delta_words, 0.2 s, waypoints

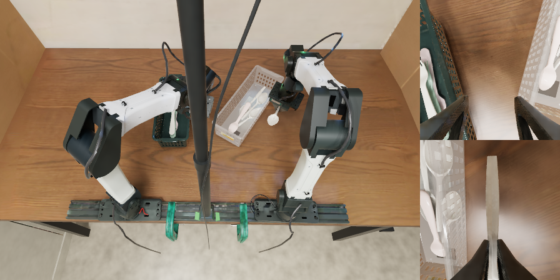R 240 732 525, -6 99 9, 87 10 -49, 9. L -35 706 515, 17 87 47, 95 -1 -32, 47. Camera 838, -1 88 48, 100 1 0

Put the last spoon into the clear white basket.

R left 15 up 42 away 18 tipaway 6 tipright 1 close 9 L left 43 up 12 near 4 tipaway 3 ccw 5 tipright 1 open 1
